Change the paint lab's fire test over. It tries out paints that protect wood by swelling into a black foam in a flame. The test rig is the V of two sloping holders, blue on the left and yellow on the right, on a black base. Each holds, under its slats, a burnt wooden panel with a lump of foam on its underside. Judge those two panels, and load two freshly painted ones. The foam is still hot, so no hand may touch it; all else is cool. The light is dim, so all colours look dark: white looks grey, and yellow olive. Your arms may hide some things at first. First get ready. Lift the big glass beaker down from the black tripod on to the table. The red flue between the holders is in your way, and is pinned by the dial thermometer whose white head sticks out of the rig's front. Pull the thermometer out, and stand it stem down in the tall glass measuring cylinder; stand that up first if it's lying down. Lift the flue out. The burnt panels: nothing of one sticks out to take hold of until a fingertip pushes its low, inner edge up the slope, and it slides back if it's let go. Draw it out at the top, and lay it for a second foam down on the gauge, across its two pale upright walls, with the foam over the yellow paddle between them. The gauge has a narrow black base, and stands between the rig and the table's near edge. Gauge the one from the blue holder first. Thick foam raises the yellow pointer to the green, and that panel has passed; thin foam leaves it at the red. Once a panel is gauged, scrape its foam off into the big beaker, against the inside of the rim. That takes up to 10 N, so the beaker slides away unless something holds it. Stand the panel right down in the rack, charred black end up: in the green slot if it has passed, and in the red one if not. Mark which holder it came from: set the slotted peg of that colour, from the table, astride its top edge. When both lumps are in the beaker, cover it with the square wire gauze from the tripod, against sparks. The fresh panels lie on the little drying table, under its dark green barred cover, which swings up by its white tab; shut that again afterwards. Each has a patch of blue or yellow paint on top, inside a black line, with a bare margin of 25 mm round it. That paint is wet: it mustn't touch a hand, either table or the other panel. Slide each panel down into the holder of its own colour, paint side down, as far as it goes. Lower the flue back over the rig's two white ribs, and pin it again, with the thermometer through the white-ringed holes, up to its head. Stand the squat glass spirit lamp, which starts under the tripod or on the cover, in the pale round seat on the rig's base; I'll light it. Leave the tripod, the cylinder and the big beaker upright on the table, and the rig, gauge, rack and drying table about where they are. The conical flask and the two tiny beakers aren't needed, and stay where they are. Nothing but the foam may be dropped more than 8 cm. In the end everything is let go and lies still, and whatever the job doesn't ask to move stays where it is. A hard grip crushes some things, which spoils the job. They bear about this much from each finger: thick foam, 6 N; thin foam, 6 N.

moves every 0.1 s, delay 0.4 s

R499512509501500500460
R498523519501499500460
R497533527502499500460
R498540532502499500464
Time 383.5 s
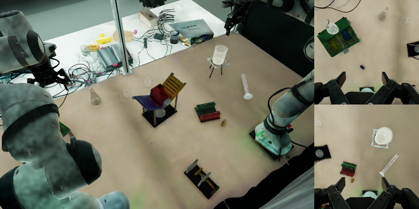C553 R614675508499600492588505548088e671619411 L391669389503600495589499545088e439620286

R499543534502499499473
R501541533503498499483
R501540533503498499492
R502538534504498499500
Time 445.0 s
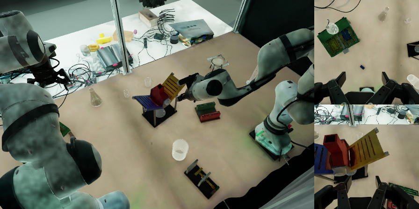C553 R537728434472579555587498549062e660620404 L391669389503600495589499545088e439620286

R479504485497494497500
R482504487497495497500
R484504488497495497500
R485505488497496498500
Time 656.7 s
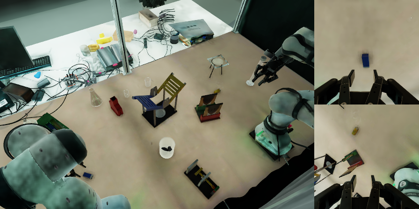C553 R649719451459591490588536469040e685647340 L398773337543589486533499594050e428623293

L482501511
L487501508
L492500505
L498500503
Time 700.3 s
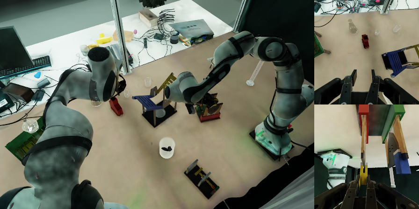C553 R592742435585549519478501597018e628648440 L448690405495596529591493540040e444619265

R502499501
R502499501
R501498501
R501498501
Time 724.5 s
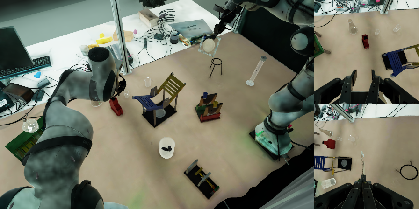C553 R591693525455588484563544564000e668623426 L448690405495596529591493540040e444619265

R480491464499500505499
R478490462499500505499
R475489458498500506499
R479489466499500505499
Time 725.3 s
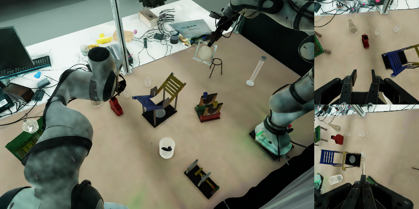C553 R581692503453586481559547566000e667620411 L448690405495596529591493540040e444619265

R478487464498500505499
R477486462498501506499
R473485457498500506499
R478486465498501505499
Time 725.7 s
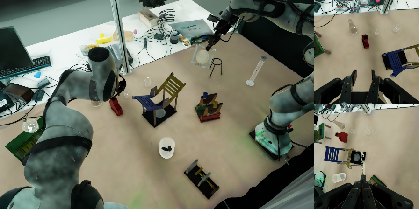C553 R576691493452585479556548567000e668619405 L448690405495596529591493540040e444619265

R477486464498501505499
R476485462498501506499
R473484457497501506499
R477485465498501505499
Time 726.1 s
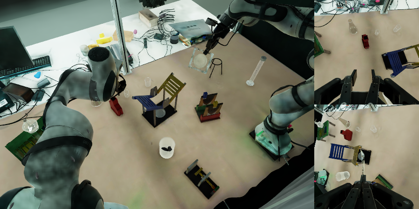C553 R571690482451584478554550568000e668619398 L448690405495596529591493540040e444619265

R477484463498501505499e511501483
R476483461497500506499e511502484
R473482456497500506499
R478483465497501506499
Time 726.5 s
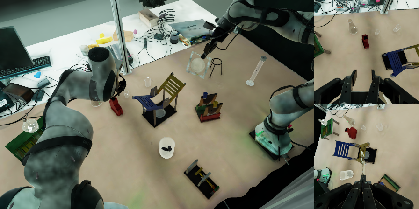C553 R566689472450583476551551569000e669619392 L448690405495596529591493540040e444619265

R477483464497501506499
R476482460497500506499
R472482455496500506499
R476483463497500505499
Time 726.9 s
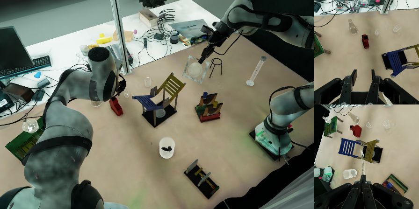C553 R561689461449582475549552570000e671620387 L448690405495596529591493540040e444619265

R476482461497500505499
R475482459496500506499
R472481454496500506499
R477482462496500505499
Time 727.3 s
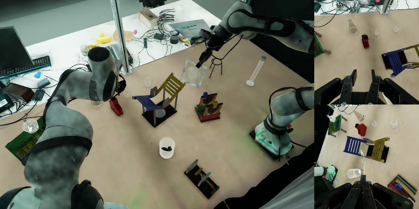C553 R556688451447581474546553571000e673621383 L448690405495596529591493540040e444619265

R477481460496500505499
R475480458496500506499
R472480453496500506499
R476481461496500505499
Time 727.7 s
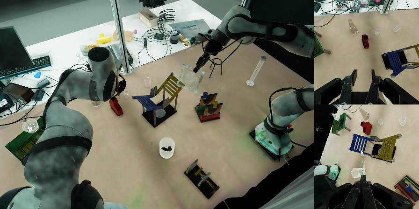C553 R551687441446580472544554572000e674621379 L448690405495596529591493540040e444619265

R477481459496500505499
R476480457495499505499
R473479452495499506499e507500500
R476480459495499505499
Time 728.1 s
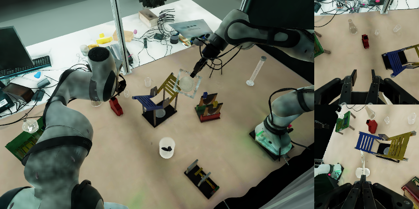C553 R545686431445579471542555572000e675622377 L448690405495596529591493540040e444619265

R476480457495499506499
R475482455494500506499
R473483452493500506499
R473489449492500506499
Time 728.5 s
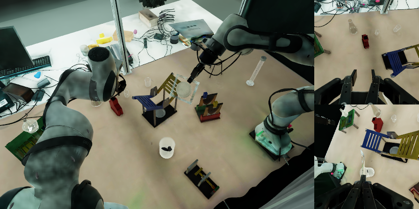C553 R540685421444578470539556573000e676623375 L448690405495596529591493540040e444619265

R473494447490501507499
R476495455490502507499
R479503458488503507499
R480510460487504508499
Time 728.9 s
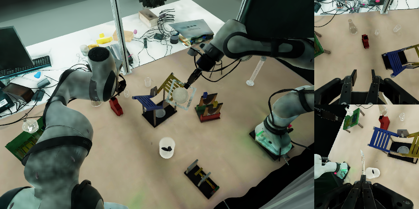C553 R535685410443576469536558573000e677623374 L448690405495596529591493540040e444619265

R482509465487503507499
R484516468486504508499
R485520470485505509499
R485523472484505509499
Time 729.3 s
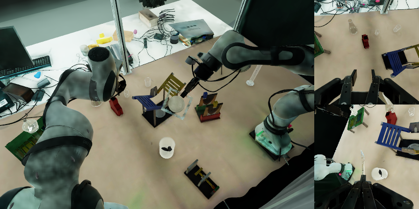C553 R531689399438571466535563569000e678623373 L448690405495596529591493540040e444619265

R487528473484506509499
R487529474483506509499
R487531475483506510499
R486519478486504508499
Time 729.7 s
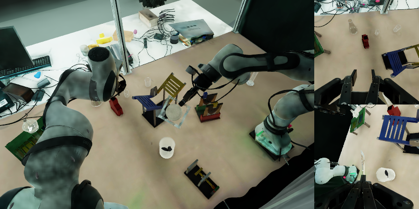C553 R529698393432564464535571561000e678623374 L448690405495596529591493540040e444619265

R485519478485505508499
R483519477484506508499
R483525475483507509499
R483518478486505508499
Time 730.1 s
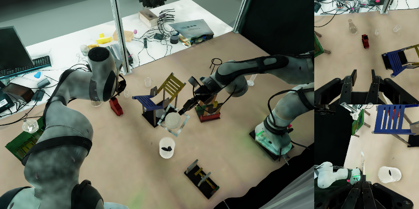C553 R529711389425555463534580550000e674622379 L448690405495596529591493540040e444619265

R482519481485505508499
R479519482484506509499
R478521482483507511499
R478515483484506510499
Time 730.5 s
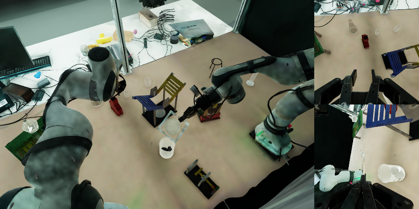C553 R530723385420547462532586539000e669621385 L448690405495596529591493540040e444619265

R477512486485506510499
R475507488486506510499
R475504489486506510499
R476501491487506509499
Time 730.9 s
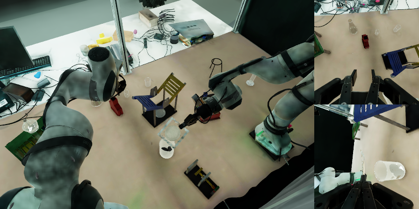C553 R531734382416541463531590530000e661620394 L448690405495596529591493540040e444619265

R476499495489506508499
R476496498490506508499
R476494499491505507499
R477493499491505507499
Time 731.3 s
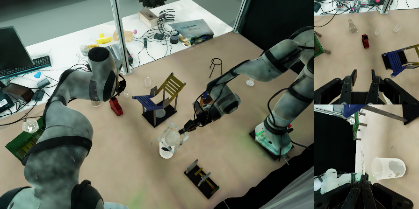C553 R531742378414534463528593522000e652622405 L448690405495596529591493540040e444619265

R477493500491506507499
R477493500492506507499
R477491500493506507499
R478489501493505506499
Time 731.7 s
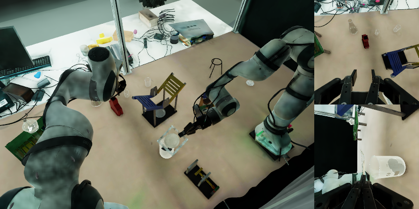C553 R531746377412531463527595517000e647625413 L448690405495596529591493540040e444619265

R478487501494505506499
R478485502495504506499
R478484502495504506499
R478484502495504505499
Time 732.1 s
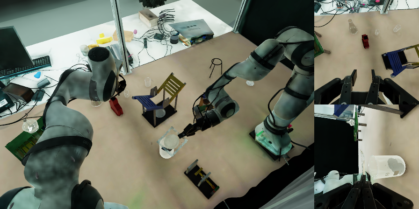C553 R530748376411529464525596514000e644627416 L448690405495596529591493540040e444619265

R481487501496504504499
R485492500497502502499
R491496499
R496499500
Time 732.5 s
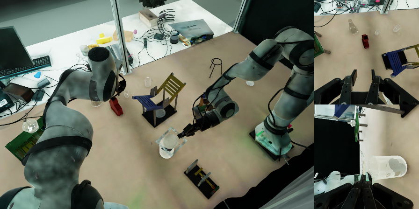C553 R529747377410526464523596512000e643627418 L448690405495596529591493540040e444619265

hold
hold
hold
hold
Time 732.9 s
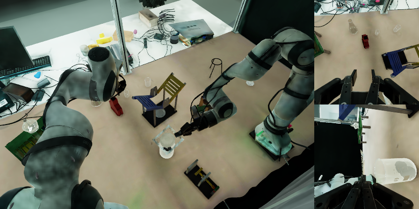C553 R525744377409523466521597509000e642628418 L448690405495596529591493540040e444619265

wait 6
R503505499 L486505499502496503516
R504511499 L472510499503493506516
R505516498 L458516498505489509513
R504516498 L464514499505491508500
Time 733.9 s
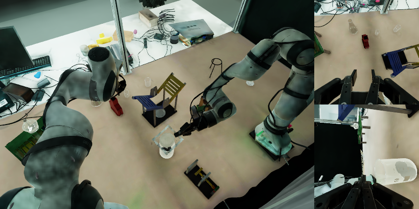C553 R524745377409522466521597508000e642628419 L448690405495596529591493540040e444619265

R503519498 L463515499506491509500
R502520498 L461515499507490510500
R500521498 L456516498508488511500
R499517498 L466513498506491508500
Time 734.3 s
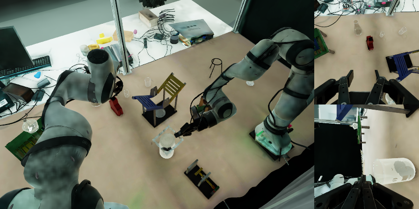C553 R525746377409523466522597508000e641629419 L441693405489595529589496545056e444619265

R498512498 L466513498506491508500
R497507498 L463513499507491510500
R496503498 L457515499508489511500
R496501497 L468513499506492509500
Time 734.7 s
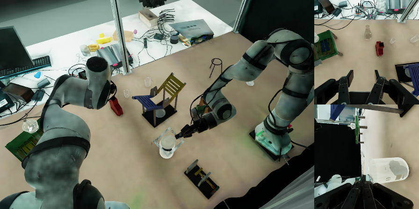C553 R526751377409524466523597508000e638631422 L429697404478593531584501555056e445619264

R497501497 L467514499506492508500
R499501498e497505509 L464515500506491509500
Re498504508 L458517501507489511500
L468516503506492508500
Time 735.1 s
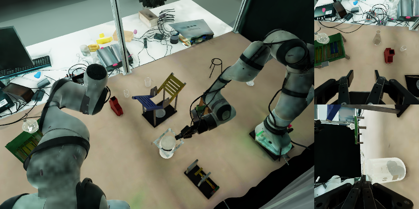C553 R526753377409524466522597508000e636633425 L418701403468589532577505563056e446619264

L468518504506492508500
R500498502 L466519504506492508500
R500498501 L459520504506490509500
L470518505505493507500
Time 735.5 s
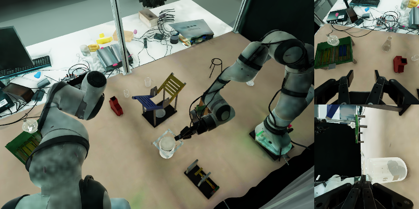C553 R526754376409523465521597509000e635634426 L407704401457584532570509571056e447619265

R501499499500500500540 L469519505505493507500
R502500499500500500540 L467520506505492507500
R502501500500500500540 L461521505506490509500
R502501500500500500540 L470518506505493506500
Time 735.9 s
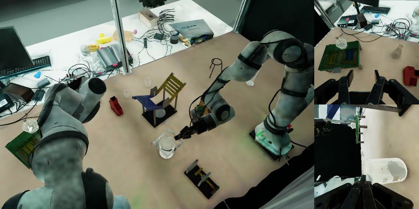C553 R525753377409523466521597508000e635635427 L396707401446579531561511578056e448619268

R502501500500500500540 L469519508505493506500
R502501500500500500532 L465518509506492507500
R502501501500500500524 L459518509506491509500
R501501501500500500514 L468516509504493506500
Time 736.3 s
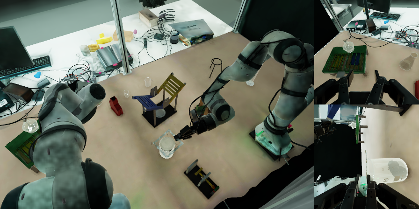C553 R525753376409522466521597508025e635635427 L385712399437572528552512585056e447619273

R501500501500500500506 L467518509504492506500
L463517509505491508500
Re501502506 L457519508505489509500
Re501502506 L467517509504492507500
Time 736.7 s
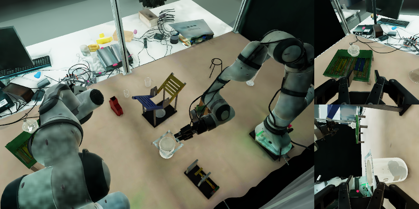C553 R525753376409522466521597508059e635635427 L375716398429566525543511590056e445619279

L466519510504492507500
L463519510505492508500
L457520509505490509500
R500500498 L466518509504493506500
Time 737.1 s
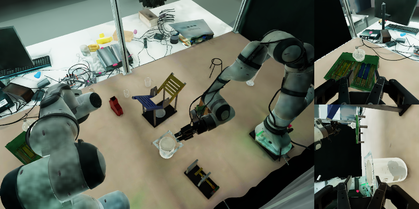C553 R526753377409522466521597508062e635635428 L364719397422559520533510594056e441620285

R509500502 L464520509504492506500
R518500507 L460521508505491507500
R526500511 L454522507506490509500
R522498511 L464520508504493506500
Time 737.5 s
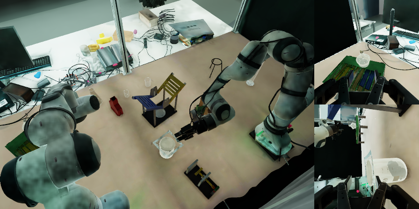C553 R526753377409522466521598508062e636635429 L354723397416552515522509597056e436622293

R525495512 L463523509504492506500
R527493511 L460522508505491507500
R531492512 L454523508506490509500
R525491510 L464521508504493506500
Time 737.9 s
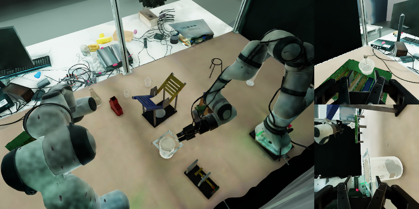C553 R530755378409523465522597507062e637635430 L343726396411545508512506599056e431625300

R516491508 L477519510503496504500
R508490505 L488513510
R505476504501500498500 L494507510
R504461505502499495500 L496505508
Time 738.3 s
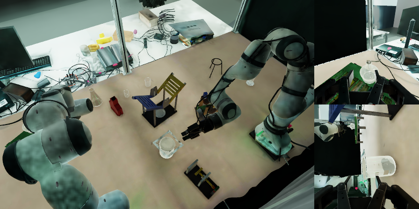C553 R537756380409523466521597508062e640633430 L332730395407538500501502600056e426629308

R505454507503499493500 L497505507
R511452517506499490500 L498506506
R518452524508499488500 L499506504
R519457528510500490500 L499505502
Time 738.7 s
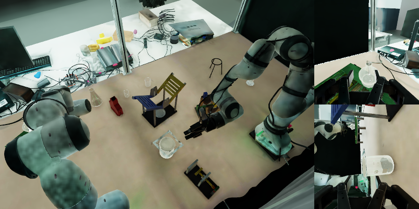C553 R539754381409523465521597507062e643630425 L328733396407536498498501600056e423632312

R519456537511501492500 L500502501
R520455540511501493500
R522459540508501492500
R524463540506501491500 L500498499
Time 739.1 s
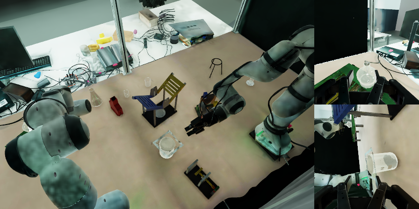C553 R541745383413531462531595507062e655622403 L328734398406535499499500600056e422633313

R524466539505501491500
R524468538504501491500
R517473525502502495500
R517473523502501495500
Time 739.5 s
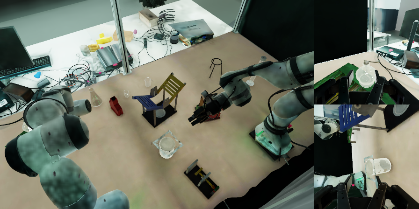C553 R547737394417543464539590517062e670621380 L328734398406535499499500600056e422633314

R519473523502500494500
R521470528502499493500
R515472520501500496500
R515472522501501496500
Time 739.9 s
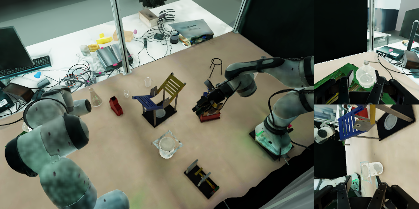C553 R553731407422553467548585522062e678624372 L328734398406535499499500600056e422633313

R516472525501500494500
R520469532502500493500
R512471525501501496500
R511469526501501496500
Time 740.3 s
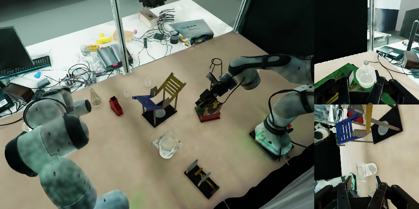C553 R559727415427560468554580526062e681625369 L328734398406535499499500600056e422633313

R512469526501500495500
R515466532502499493500
R509469525501500496500
R509469527501500496500
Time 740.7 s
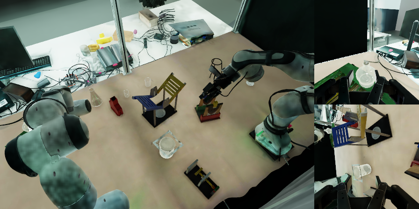C553 R566724424432567469560575528062e682626367 L328734398406535499499500600056e422633313

R511470528502500494500
R514467533502500493500
R508470526501500495500
R508470527501500495500
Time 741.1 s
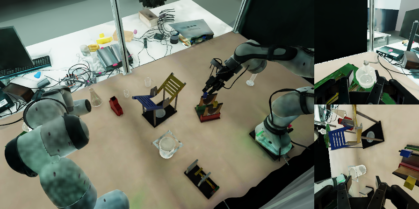C553 R571720433438572471565569531062e681626366 L328734398406535499499500600056e422633313

R510471529501500494500
R513469535502499493500
R507472528501500496500
R508472530501500495500
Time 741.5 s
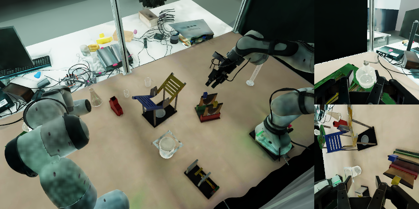C553 R577715442444578473570563534062e679626367 L328734398406535499499500600056e422633313

R509472531501499494500
R511471534501499493500e495491525
R507473528500499495500e497491523
R505474526500500496500
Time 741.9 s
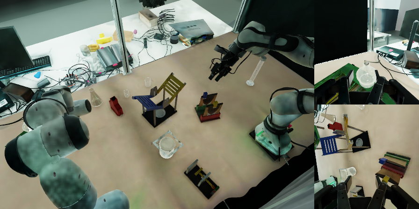C553 R582711450450583476575556537062e676625368 L328734398406535499499500600056e422633313

R504477523500500497500
R503478521500500497500
R502479518500500497500
R501480515
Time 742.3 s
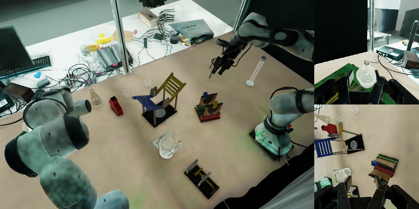C553 R587707459457587478578549539062e674624372 L328734398406535499499500600056e422633313

R500481513499500498500
R500482511
R499483511499500499500
R499483511
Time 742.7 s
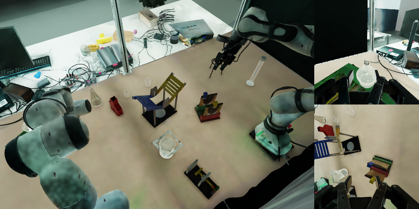C553 R590704465461589479580545540062e673622376 L328734398406535499499500600056e422633313

R499483511500501499500
R498484508
R497485505
R496486503
